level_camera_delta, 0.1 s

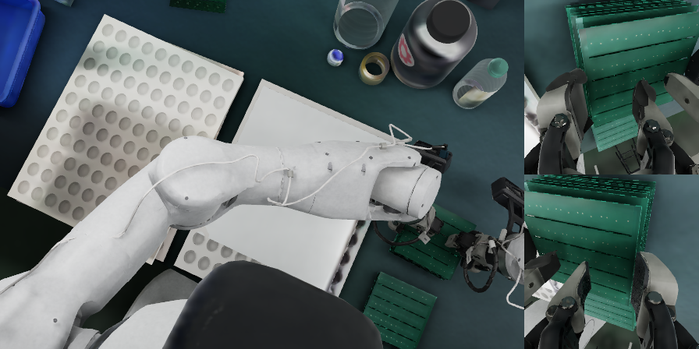R 355 1183 52, -32 94 16, 82 35 -45, 38. L 283 1181 91, 33 93 -17, 83 -37 -43, 39. Camera 1255, 0 99 15, 100 0 0

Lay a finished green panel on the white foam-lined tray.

R495494504502498501499 L503495498500501499498
